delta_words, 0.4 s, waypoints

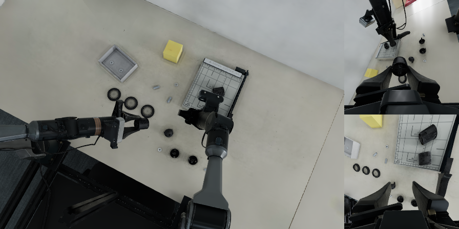R 86 966 176, -20 95 25, 93 26 -26, 51. L -121 921 149, 80 57 16, -19 50 -84, 35. Camera 1101, 0 98 19, 100 0 0

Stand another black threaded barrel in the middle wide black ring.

R right 72 down 27 away 27 tipnear 1 ccw 5 tipright 16 open 1 L right 2 down 35 away 19 tipaway 10 cw 8 tipleft 15 close 12
